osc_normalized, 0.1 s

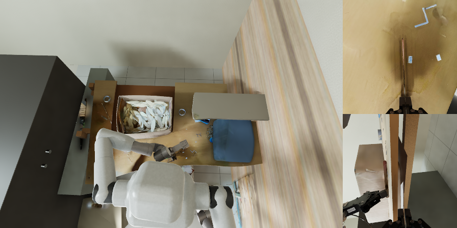R 89 -157 -10, 93 35 -14, -15 0 -99, 2. L 221 -50 14, 10 -30 -95, -88 -48 6, 0. Camera 63 -46 1204, 36 2 -93, 4 -100 -1

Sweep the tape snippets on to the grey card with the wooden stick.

[0.034, -0.002, 0.005, 0.000, 0.027, -0.001, 1.00, -0.029, -0.017, 0.001, -0.002, 0.007, -0.015, 1.00]
